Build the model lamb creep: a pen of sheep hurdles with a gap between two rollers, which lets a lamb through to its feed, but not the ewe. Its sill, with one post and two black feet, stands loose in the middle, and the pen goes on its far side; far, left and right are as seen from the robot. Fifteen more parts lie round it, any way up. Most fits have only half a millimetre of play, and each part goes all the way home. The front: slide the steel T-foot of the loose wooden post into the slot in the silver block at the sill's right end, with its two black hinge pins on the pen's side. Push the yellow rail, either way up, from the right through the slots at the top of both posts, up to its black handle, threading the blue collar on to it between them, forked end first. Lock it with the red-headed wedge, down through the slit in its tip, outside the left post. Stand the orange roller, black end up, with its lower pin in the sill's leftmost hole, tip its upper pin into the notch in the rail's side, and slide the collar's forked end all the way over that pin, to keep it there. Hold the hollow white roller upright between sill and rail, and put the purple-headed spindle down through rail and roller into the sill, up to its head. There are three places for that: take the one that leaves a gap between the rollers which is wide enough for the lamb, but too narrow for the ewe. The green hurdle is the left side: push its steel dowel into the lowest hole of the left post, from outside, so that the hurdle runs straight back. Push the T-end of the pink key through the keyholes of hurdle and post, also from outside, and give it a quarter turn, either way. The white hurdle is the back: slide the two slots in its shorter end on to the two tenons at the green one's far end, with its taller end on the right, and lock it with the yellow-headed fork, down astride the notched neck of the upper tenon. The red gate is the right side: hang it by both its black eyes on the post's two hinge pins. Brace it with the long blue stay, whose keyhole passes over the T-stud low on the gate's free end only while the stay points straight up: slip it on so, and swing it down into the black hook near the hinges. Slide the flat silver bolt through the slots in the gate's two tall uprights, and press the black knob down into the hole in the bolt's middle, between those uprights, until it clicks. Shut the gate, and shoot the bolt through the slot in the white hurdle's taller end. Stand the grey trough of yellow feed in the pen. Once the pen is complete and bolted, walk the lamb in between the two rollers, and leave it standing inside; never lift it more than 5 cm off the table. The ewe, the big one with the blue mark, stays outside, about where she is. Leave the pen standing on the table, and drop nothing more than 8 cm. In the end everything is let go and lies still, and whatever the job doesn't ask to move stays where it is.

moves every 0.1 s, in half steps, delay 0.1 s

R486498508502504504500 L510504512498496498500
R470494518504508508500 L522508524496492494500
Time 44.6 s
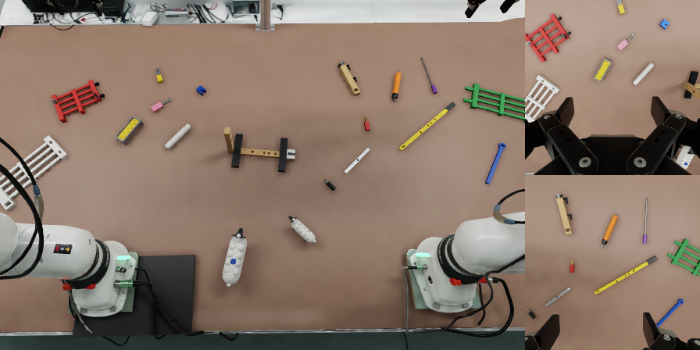C570 R633649409501600497599499516088e634593292 L387646407496600500600504498089e374593290

R436498535508516518500 L542532546492484490500
R403502555512524526500 L561552567490476484500
R365510575514538536460 L581588585484470480460
R339518588514548544460 L593616599482464478460
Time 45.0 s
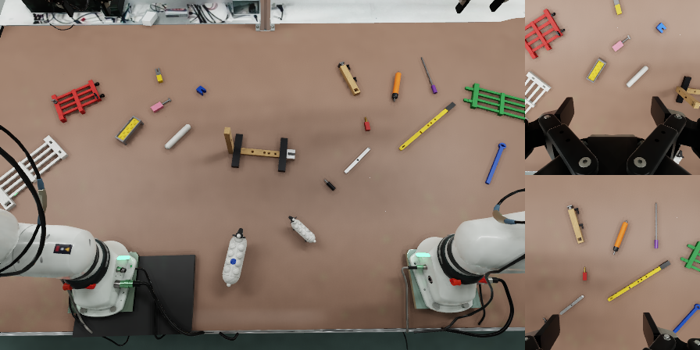C570 R625649412492600501599508509088e634593293 L391651411500600497600500506087e375595296

R327526592510556552460 L601642603480460478460
R325530590505562554473 L603654599478458478478
R339532582499566556488 L601660589476456480495
R351530575493570556500 L599660579476456480500
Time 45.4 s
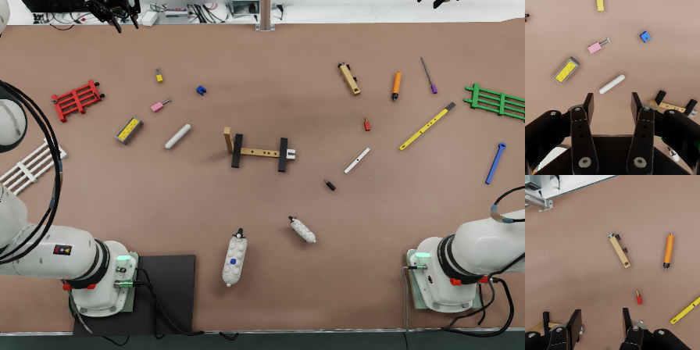C570 R600652426469594512593533483047e633594298 L404674423511599487596493526046e377604314

R369528567489572554500 L595660569476454482500
R383526561486572552500 L593662561476454482500
R399530557482572552500 L590666549474454486500
R411532553480572552500 L588668543474454486500
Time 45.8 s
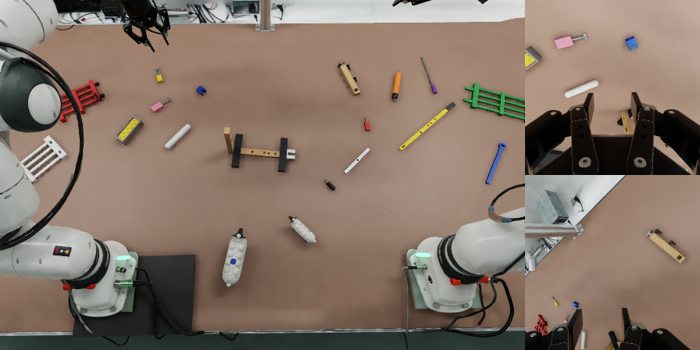C570 R580657436450584522569554452046e631596303 L417701431522595478587491548046e379617329

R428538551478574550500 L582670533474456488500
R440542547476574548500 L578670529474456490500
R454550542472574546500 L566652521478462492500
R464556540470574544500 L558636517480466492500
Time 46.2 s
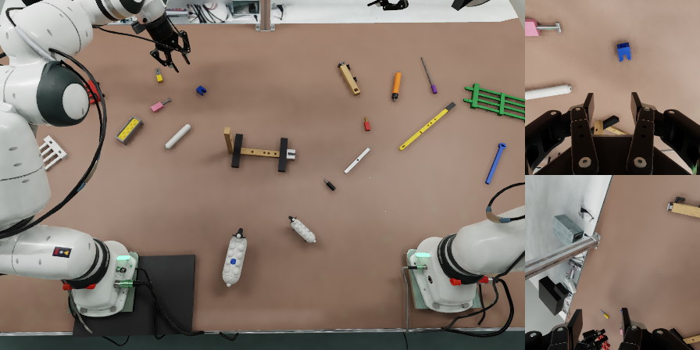C570 R569664444440573534531560426046e629598306 L427729433532590471574496567046e382632340

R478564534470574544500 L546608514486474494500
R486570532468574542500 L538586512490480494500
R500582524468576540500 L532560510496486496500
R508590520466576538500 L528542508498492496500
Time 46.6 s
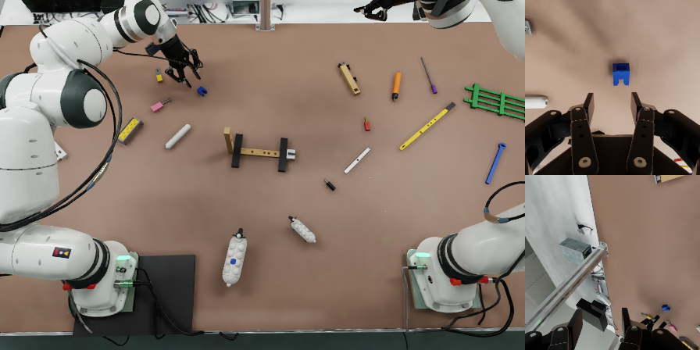C570 R565674450440566545489549414046e627600310 L432748433536587468566501576046e383644345

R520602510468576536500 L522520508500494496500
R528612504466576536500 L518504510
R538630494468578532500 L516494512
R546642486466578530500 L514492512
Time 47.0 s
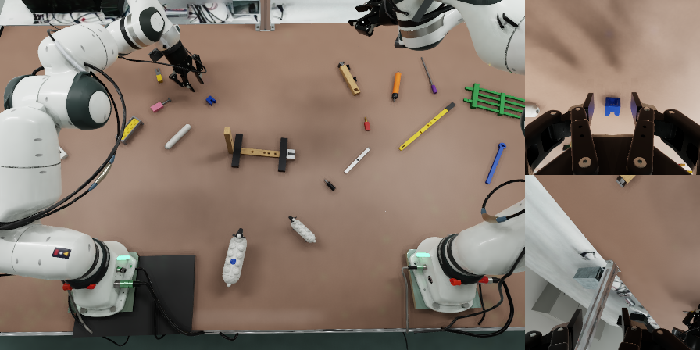C570 R569690452447564556449529419046e624603314 L434753433537587468564501576046e384647346

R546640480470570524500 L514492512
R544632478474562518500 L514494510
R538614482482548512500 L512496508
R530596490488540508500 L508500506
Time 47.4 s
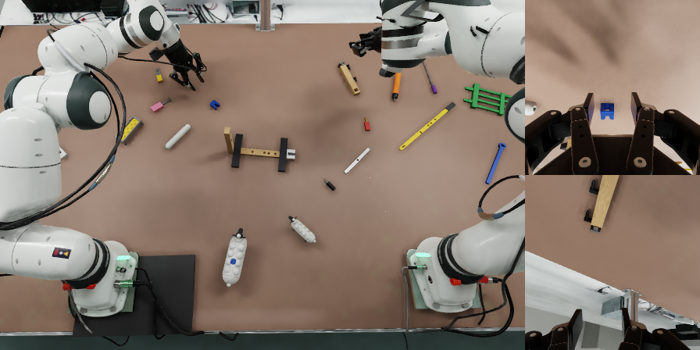C570 R576712447460568562420508440046e622607320 L435752434538587468563500577046e384647346

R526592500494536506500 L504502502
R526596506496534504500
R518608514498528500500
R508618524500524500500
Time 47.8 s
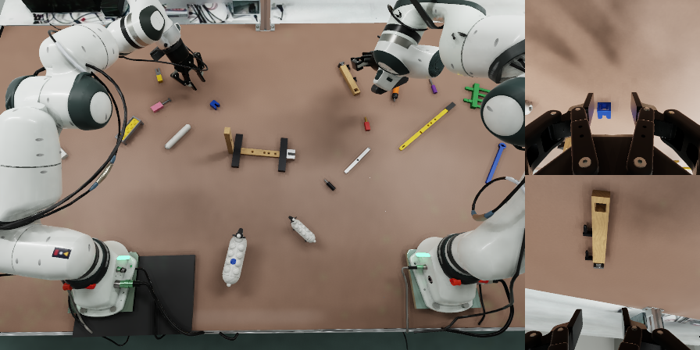C570 R581728444470570565410501457046e616613325 L436752434539586469563500578046e384648347

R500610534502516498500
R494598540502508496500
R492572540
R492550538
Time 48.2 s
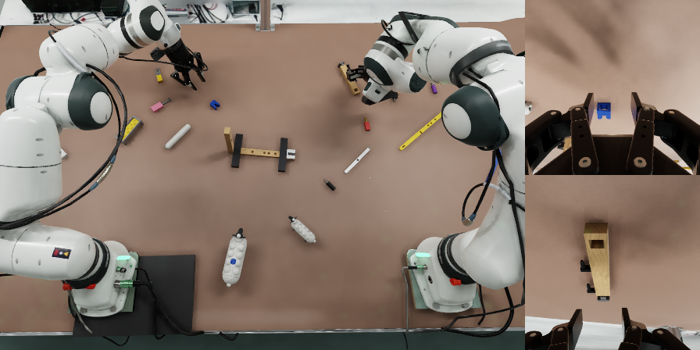C570 R582745445475571566407501464046e607622330 L436752434539586469563500578046e384648347

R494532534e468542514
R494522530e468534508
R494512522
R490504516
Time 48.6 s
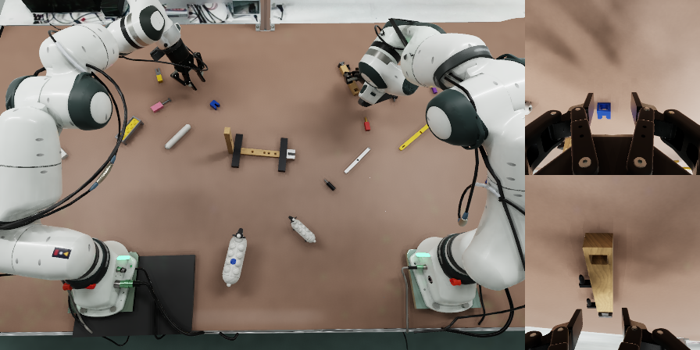C570 R582751449476571566407502464046e603628333 L436752434539586469563500578046e384648347

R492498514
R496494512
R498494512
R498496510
